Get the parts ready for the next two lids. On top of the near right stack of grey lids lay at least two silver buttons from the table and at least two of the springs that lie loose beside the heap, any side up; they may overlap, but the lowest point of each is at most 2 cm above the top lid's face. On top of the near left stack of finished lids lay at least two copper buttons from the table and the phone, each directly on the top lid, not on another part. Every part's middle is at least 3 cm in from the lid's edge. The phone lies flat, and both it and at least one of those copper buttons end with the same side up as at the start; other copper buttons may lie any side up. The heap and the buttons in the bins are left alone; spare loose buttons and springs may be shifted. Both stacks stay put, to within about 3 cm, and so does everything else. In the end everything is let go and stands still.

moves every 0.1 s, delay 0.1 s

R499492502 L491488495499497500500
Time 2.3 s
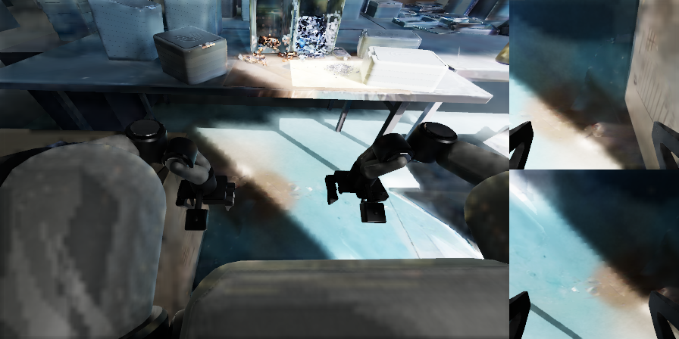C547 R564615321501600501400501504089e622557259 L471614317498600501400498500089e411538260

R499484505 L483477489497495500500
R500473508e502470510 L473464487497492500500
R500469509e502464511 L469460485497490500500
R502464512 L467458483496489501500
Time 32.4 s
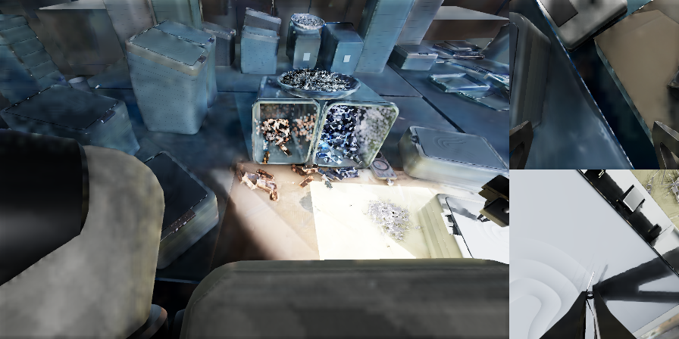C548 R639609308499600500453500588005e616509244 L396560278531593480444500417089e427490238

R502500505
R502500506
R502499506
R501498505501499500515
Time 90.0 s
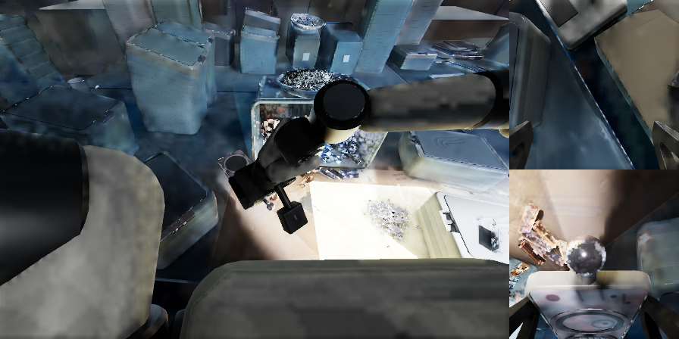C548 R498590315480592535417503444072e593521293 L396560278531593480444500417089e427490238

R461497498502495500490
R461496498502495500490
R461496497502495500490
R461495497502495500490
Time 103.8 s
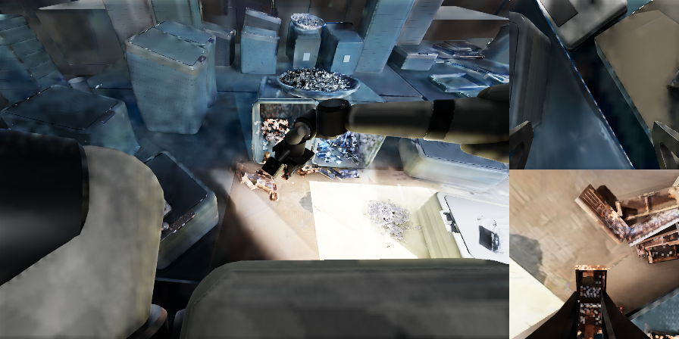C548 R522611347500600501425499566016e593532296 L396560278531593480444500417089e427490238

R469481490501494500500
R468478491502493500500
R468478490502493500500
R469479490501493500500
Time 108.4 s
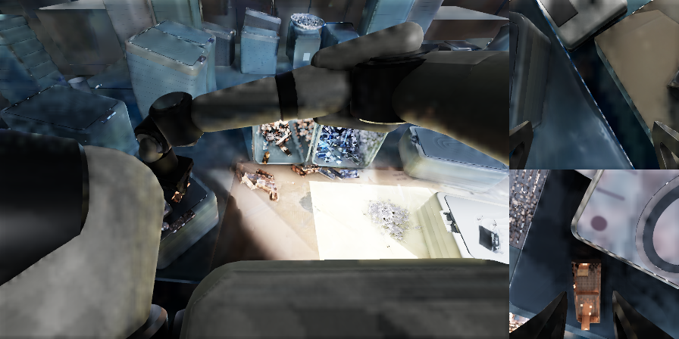C548 R451593320497600508403495524034e543523306 L396560278531593480444500417089e427490238

R531482509499497498500
R534493509499497498500
R534496510499497499500
R534497508499495499500
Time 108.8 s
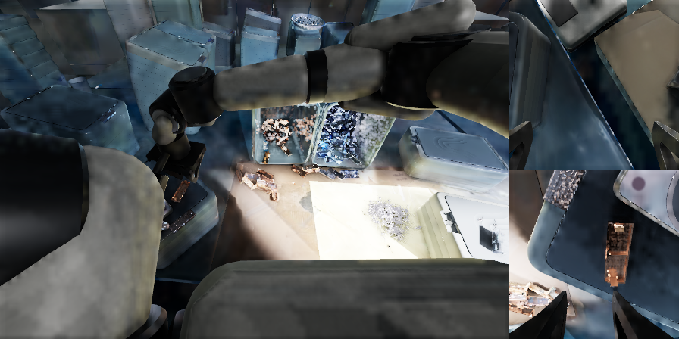C548 R462589323498600507402496521034e552519306 L396560278531593480444500417089e427490238

R534498509499496499500e527490496
R535501511499496499500
R535503509500494499500
R534505508499495499500
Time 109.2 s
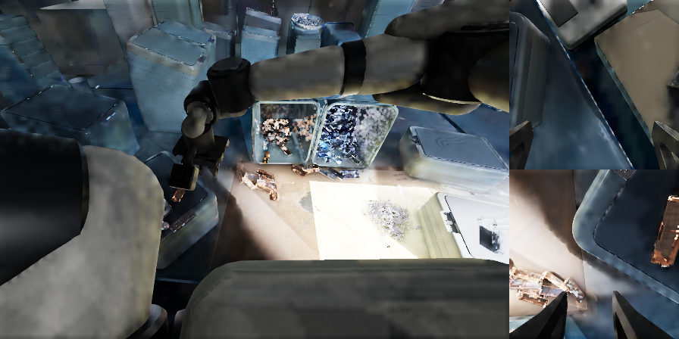C548 R474589327498600505401497515034e562518305 L396560278531593480444500417089e427490238

R533510508499496499500
R532515508499495499500
R530518505498495499500
R527521506498495499500
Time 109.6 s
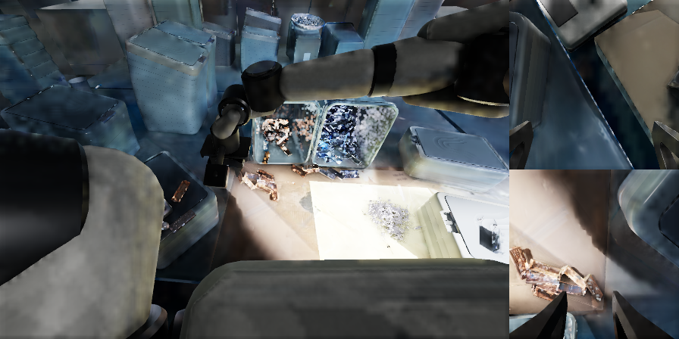C548 R486594331498600503400498509034e570518303 L396560278531593480444500417089e427490238

R526525507499495499500
R525526506499496499500
R525526507499496499500
R525526507499495499500e512516500
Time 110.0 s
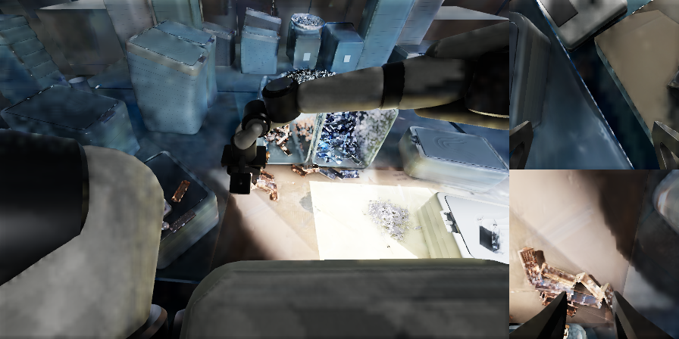C548 R494603333498600503400498502034e575523303 L396560278531593480444500417089e427490238

R525527506498496499500e511517500
R526526506498497499500
R524523507499496499500
R523521506499496499500
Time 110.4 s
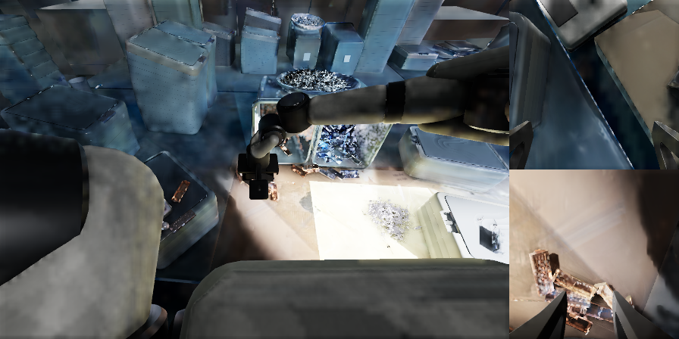C548 R503613336499600501400499496034e578527303 L396560278531593480444500417089e427490238

R518516503
R515511503
R514509502
R515509503
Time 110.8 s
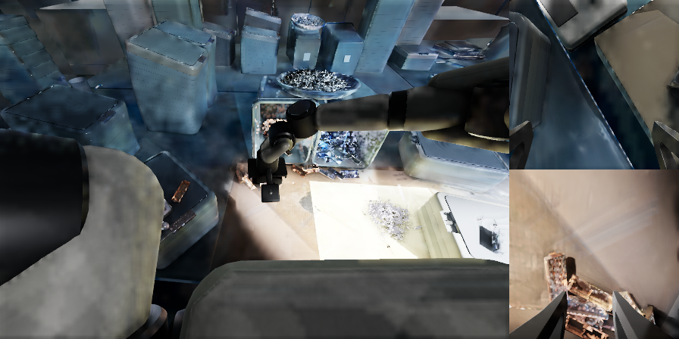C548 R508618338499600501400499495034e580530302 L396560278531593480444500417089e427490238

R513509502499499498500
R511507502
R508506501
R507504500
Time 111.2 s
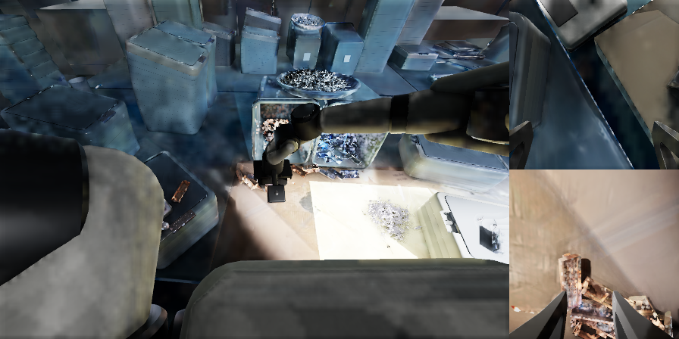C548 R511621338500600500400500494034e581530302 L396560278531593480444500417089e427490238

R508504500
R508504501
R508505501e505505499
R508504500e505505499
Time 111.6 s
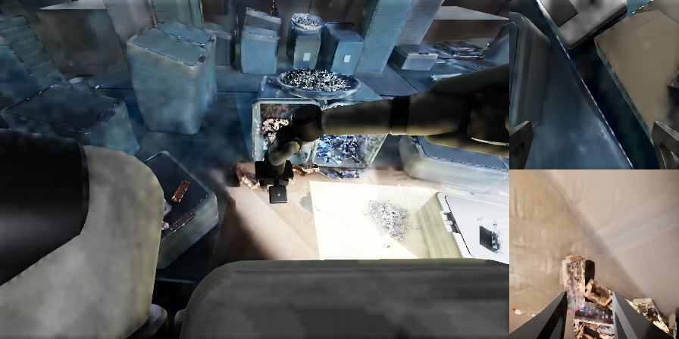C548 R512622339500600500400500494034e582531302 L396560278531593480444500417089e427490238

R505502499
R503499500
R502498500
R502498500
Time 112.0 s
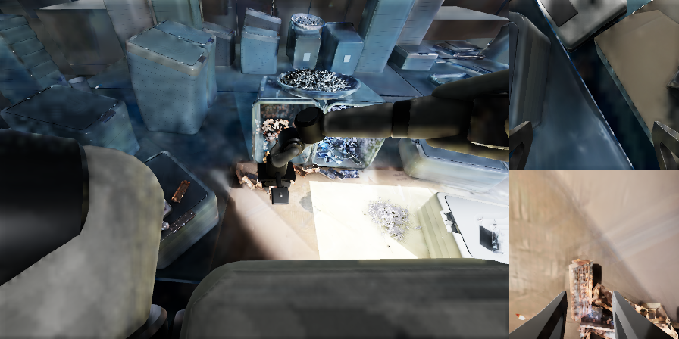C548 R513623339500600500400500495034e582532302 L396560278531593480444500417089e427490238

R502499500
hold
hold
hold
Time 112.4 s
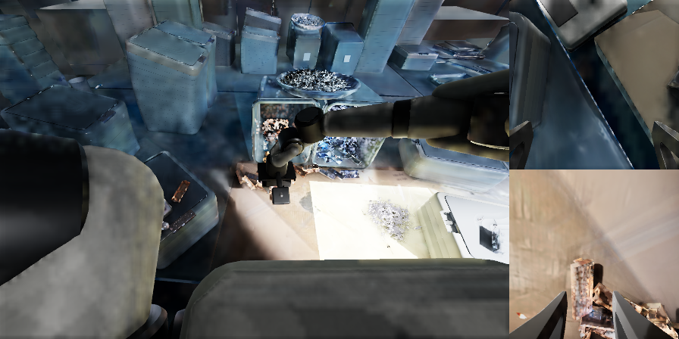C548 R514623339500600500400500494034e583533301 L396560278531593480444500417089e427490238

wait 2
R502504500
R505510501500501501500
R506514500
R505514501
R503510502
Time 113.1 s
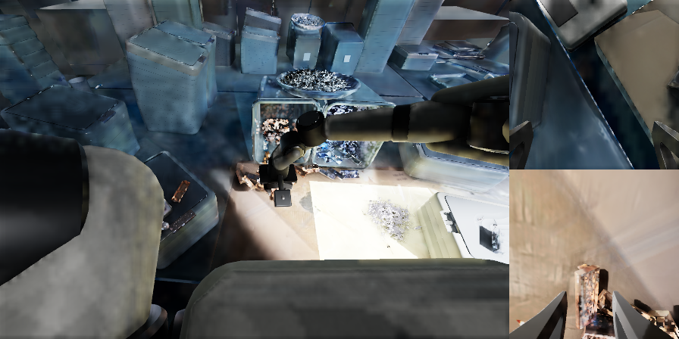C548 R515627339500600500400500494034e583534301 L396560278531593480444500417089e427490238

R501509500
R500508499
R501509500
R500508501
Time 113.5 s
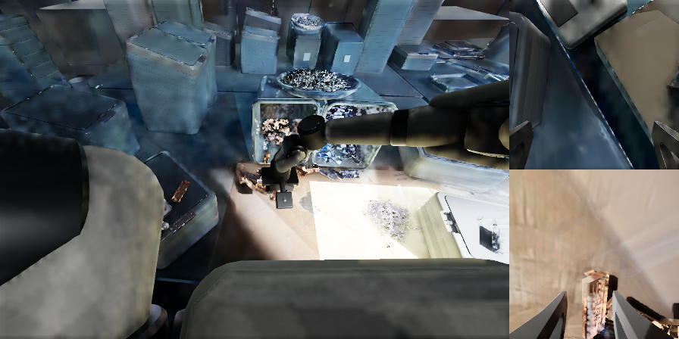C548 R517629340500600500400500495034e583536301 L396560278531593480444500417089e427490238

R498507500
R497505499
R498505499
R499506500
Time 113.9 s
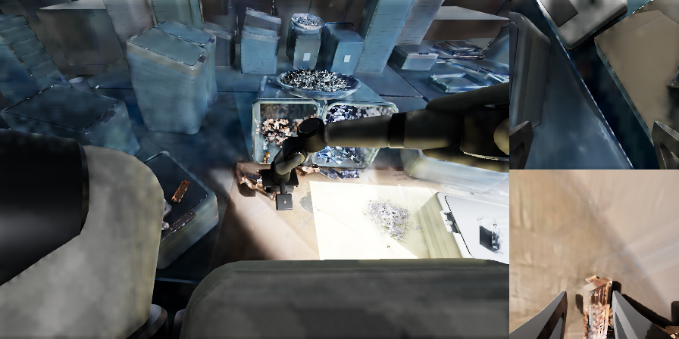C548 R517631340500600500400500495034e583537302 L396560278531593480444500417089e427490238

R499505500
R498503499500501500495
R498502500500501500495
R498501500500501500492
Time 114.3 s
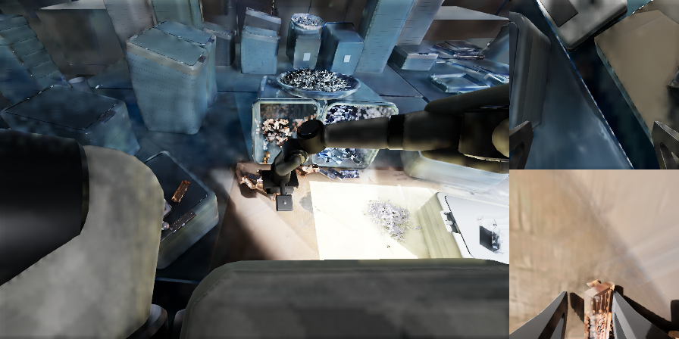C548 R517632340500600500400500495029e583538302 L396560278531593480444500417089e427490238

R498501500500501501492
R498501500500501501492
R499501500500501500492
R499500500500500500492
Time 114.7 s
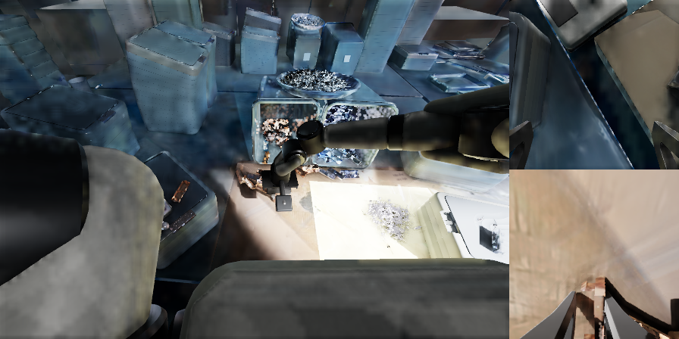C548 R517632339500600500400500496017e583538302 L396560278531593480444500417089e427490238

R500500501500500500493
R501500501500500500494
R500499500500500500495
R499499499500500500495
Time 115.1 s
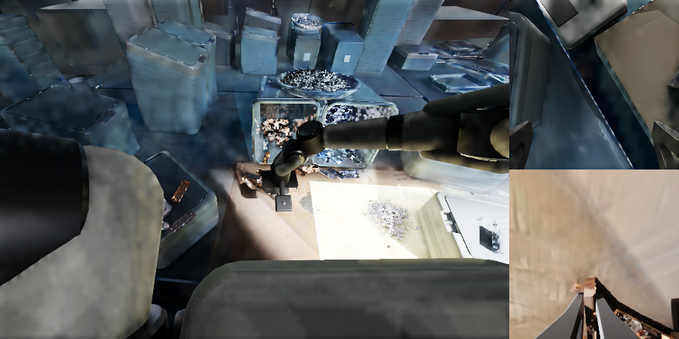C548 R517632340500600500400500496005e583538302 L396560278531593480444500417089e427490238

R499499500500500500495
R500499500
hold
R500499500500500500506
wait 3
R499484500
R499469500
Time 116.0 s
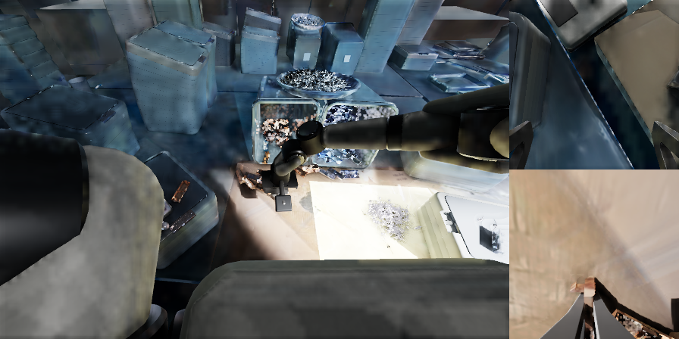C548 R516632339500600500400500496005e583537302 L396560278531593480444500417089e427490238

R486457499
R479455503
R468457500502500500500
R462460498503499501500e488491505
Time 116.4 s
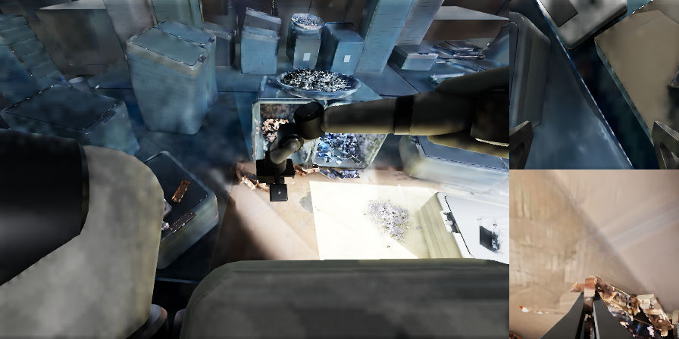C548 R511618339500600500400500497005e582531302 L396560278531593480444500417089e427490238

R458460496503498501500e485494507
R459462495
R460463496
R459461497502499501500
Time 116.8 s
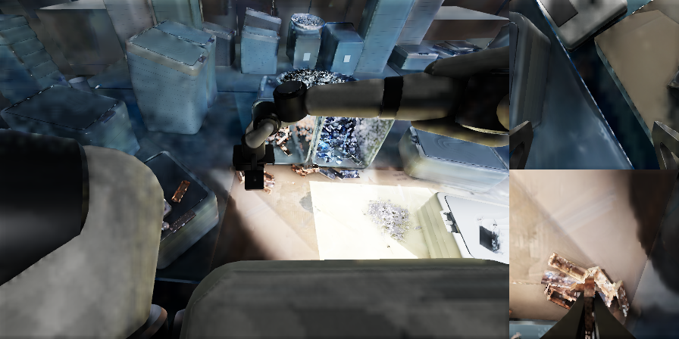C548 R494602337499600502400500496005e574527304 L396560278531593480444500417089e427490238

R458464498
R458468499503501500500
R459477498
R460484496
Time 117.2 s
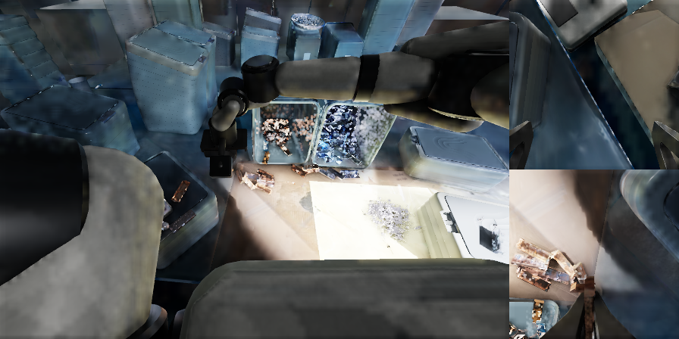C548 R477590335498600505400499496005e564524306 L396560278531593480444500417089e427490238

R466489497e468491501
R466492497501500500500e467490499
R463494498
R463498495
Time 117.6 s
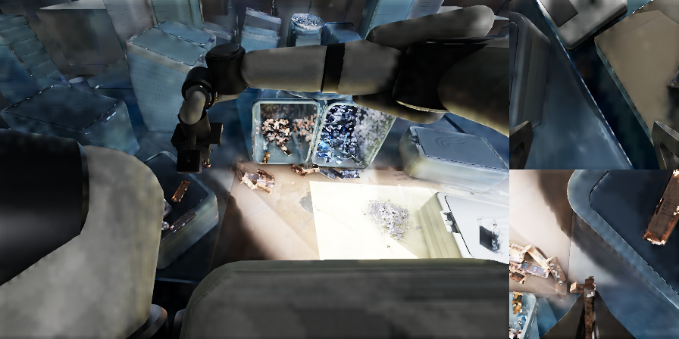C548 R464587334499600506400499496005e551522307 L396560278531593480444500417089e427490238

R463499496501500501500
R463500497
R465500496501500500500e464497493
R468506495e465498491
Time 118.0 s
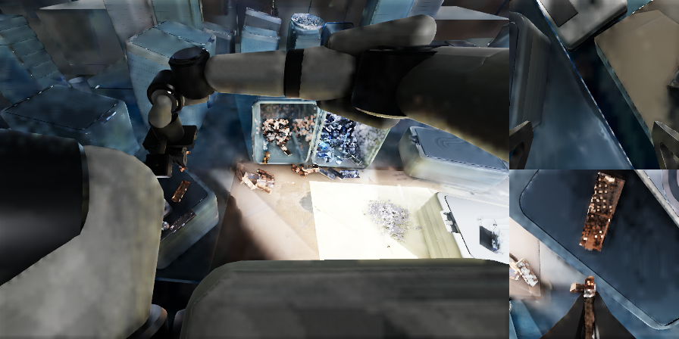C548 R450588333498600507400499497005e538523305 L396560278531593480444500417089e427490238

R473509497
R477511495
R482510496
R486508497
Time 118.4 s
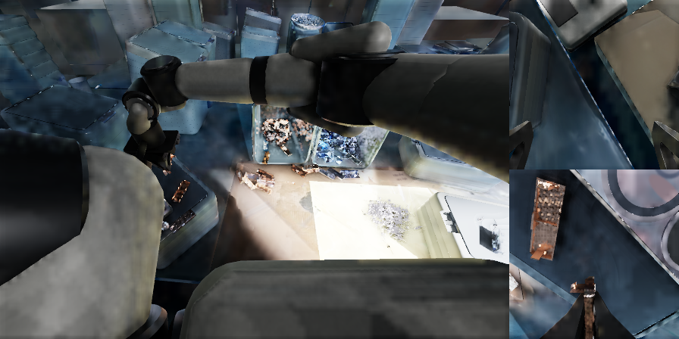C548 R442591332499600508400499497005e528524303 L396560278531593480444500417089e427490238

R490507497
R493508498
R495508499
R497507499e494498496
